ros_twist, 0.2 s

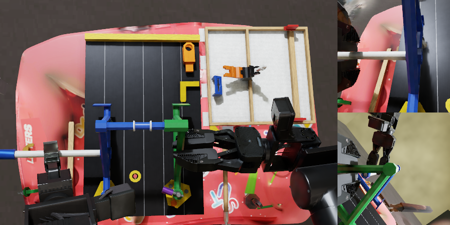R 328 -73 132, 1 100 0, 79 -1 -61, 14. L 319 184 101, 51 26 -82, -85 0 -53, 14. Camera 301 7 858, 14 -8 -99, -1 -100 8

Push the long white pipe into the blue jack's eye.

right_twist: {linear: {x: 0.000, y: 0.000, z: -0.003}, angular: {x: 0.00, y: 0.00, z: 0.00}}
right_gripper: {position: 0.000}
left_twist: {linear: {x: 0.001, y: -0.023, z: 0.002}, angular: {x: 0.00, y: 0.00, z: 0.00}}
left_gripper: {position: 0.000}
